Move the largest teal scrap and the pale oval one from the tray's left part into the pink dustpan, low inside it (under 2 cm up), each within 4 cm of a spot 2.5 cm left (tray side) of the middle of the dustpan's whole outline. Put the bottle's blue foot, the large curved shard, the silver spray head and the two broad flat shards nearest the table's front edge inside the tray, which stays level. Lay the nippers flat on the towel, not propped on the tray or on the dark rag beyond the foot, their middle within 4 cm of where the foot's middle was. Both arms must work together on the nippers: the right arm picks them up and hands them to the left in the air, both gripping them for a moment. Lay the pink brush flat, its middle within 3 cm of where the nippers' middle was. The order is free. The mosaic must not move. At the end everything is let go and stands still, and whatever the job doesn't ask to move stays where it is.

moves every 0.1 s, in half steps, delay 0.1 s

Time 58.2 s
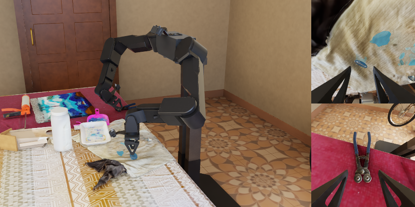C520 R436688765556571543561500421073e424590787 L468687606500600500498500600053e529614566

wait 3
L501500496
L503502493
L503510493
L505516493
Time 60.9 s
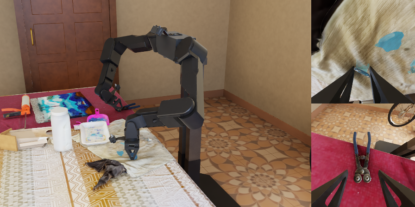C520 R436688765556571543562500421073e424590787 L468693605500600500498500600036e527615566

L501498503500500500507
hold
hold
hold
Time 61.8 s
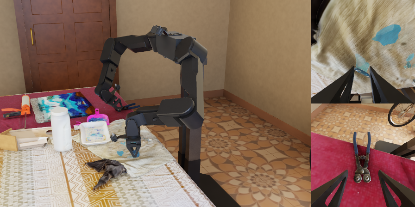C520 R436688765555571543562500421073e424590787 L468688608505600499495501600036e523615567

L423450560503506510500
L436466554502504505500e415486518
L452474528e432470508
L449474521494504504500
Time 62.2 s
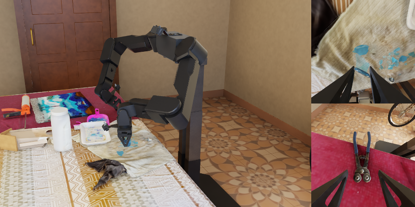C520 R436688765555571543562500421073e424590787 L458682619502600502497498600036e512616571

L445482530
L434484547
L447484526e436472520
L448488518e437464518
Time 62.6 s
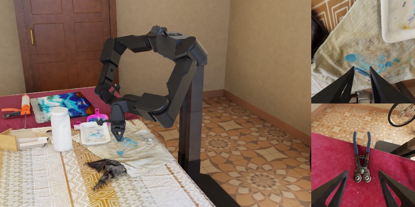C520 R436688765555571543562500421073e424590787 L450681629502600503499497600036e500616576

L440486517492498503500
L430488541
L450490528
L450492519e446470528
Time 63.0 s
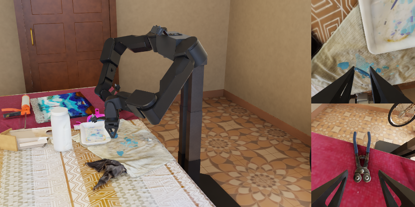C520 R436688765555571543562500421073e424590787 L441680637501600502499498600036e488615583

L443494520495496502500e439466534
L425490533493500506500
L445492526
L451504515
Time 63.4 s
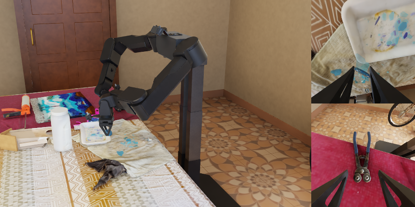C520 R436688765555571543562500421073e424590787 L433681646501600502499498600036e478613591

L450510513e460484536
L448510523e458484541
L452502513494500504500
L461498500495496502500
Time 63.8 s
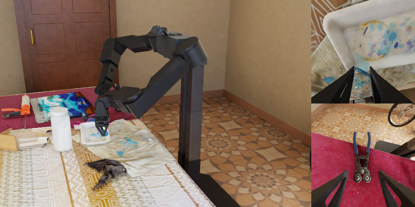C520 R436688765555571543562500421073e424590787 L427685653502600502499498600036e472614598

L475504488
L480508486
L487512484
L490512487
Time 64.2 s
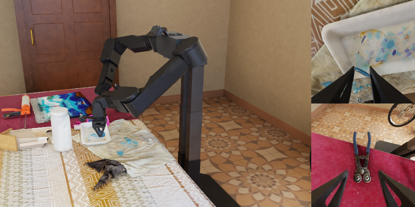C520 R436688765555571543562500421073e424590787 L423687653501600501498499600036e470615601

L497514492
L500516496
L498516495
L495512491
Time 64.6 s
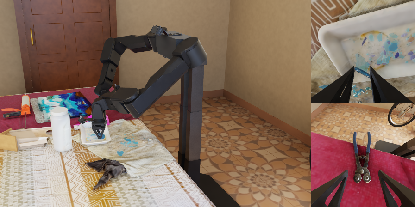C520 R436688765555571543562500421073e424590787 L423690653501600501497499600036e470616602

L495506490497500501514
L495500490497500501513
L497500490498500499508
L497500490
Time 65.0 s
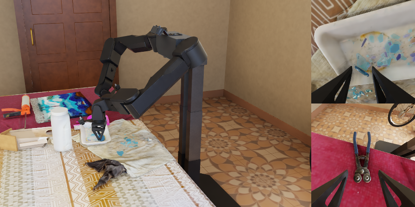C520 R436688765555571543562500421073e424590787 L422691653500600501498499600047e470616602

L497498490
L497498492
L496496494
L496496494
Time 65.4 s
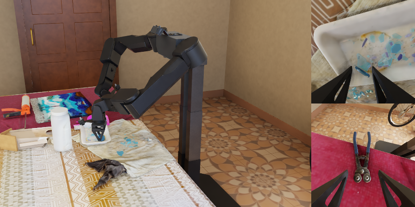C520 R436688765555571543562500421073e424590787 L422692652501600500498500600048e470616603

L498496495
L499496497
L499496497
L499496497
L499496497
L499498497
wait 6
L507468498
L514438497
L537438499502498505482
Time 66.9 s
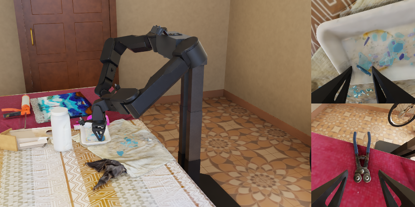C520 R436688765555571543562500421073e424590787 L423690652502600499496501600048e471616601

L559460497502494505482
L583480502504496500491
L563492510
L566500513505502498500
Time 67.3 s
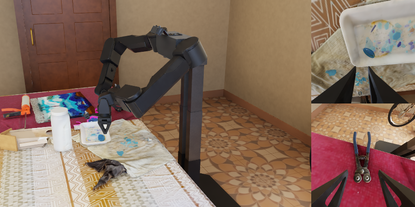C520 R436688765555571543562500421073e424590787 L433681649499600499490501600029e474613594

L575502506503494499500
L594504502503494497500
L569504506
L565502509505500498500
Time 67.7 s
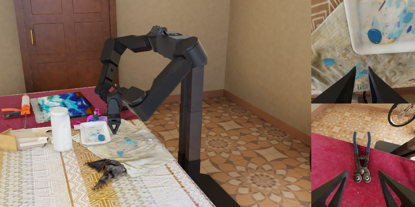C520 R436688765555571543562500421073e424590787 L444682648500600499484501599029e479616591

L574502503504494500500
L595510503505494498500
L569506506
L565508509504500495500
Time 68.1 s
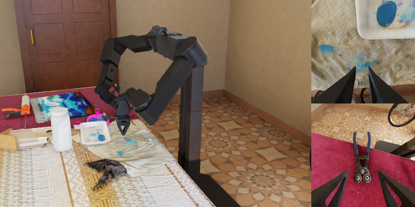C520 R436688765555571543562500421073e424590787 L457683648500600499479501598029e486620588

L564510501503494499500
L577516502503496497500
L569514504504498495500
L543504506
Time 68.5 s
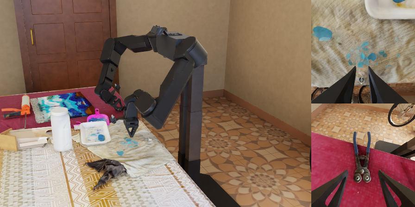C520 R436688765555571543562500421073e424590787 L466685647500600499475501597029e491624587

L530510505
L525518503503498499500
L527520502
L522518500
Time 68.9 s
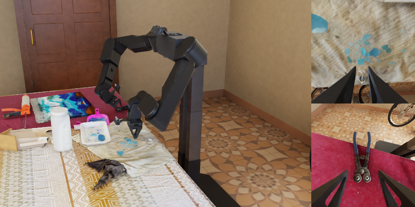C520 R436688765555571543562500421073e424590787 L470688647500600500475500597029e493627587

L512514496
L512514496
L511516494e530522501
L511516494500494500500e532524500
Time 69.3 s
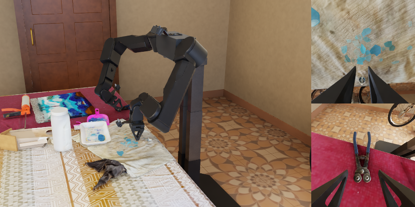C520 R436688765555571543562500421073e424590787 L471690648499600500476500597029e496629587

L519516495502492494500
L510506495
L503500493
L506502496
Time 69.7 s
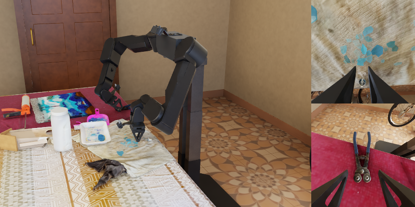C520 R436688765555571543562500421073e424590787 L472692648500600500475500597029e499632587

L504502495
L506502496
L506502496
L505500498
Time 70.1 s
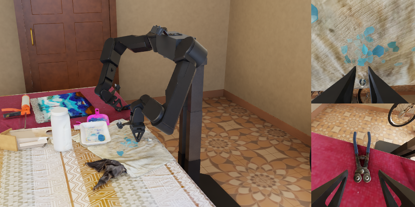C520 R436688765555571543562500421073e424590787 L472692647500600500474500596029e499632587

hold
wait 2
L500502500
L500506500
L501510498
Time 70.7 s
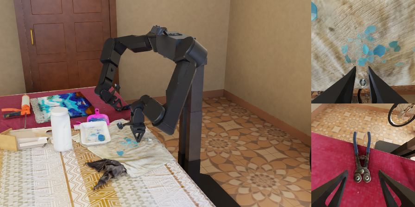C520 R436688765555571543562500421073e424590787 L473693647500600501473499596029e500633587

L501510498
L501510498
L500510500
L498504499
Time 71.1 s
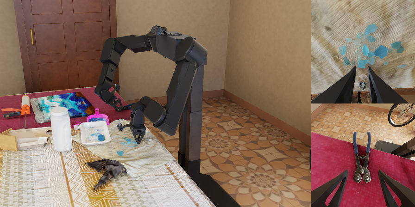C520 R436688765555571543562500421073e424590787 L473695647500600501473499596029e501634587

L498500499
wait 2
L499496497
L498492495
L497492497500500500495
L497492497499500502495
L497494497499502502495
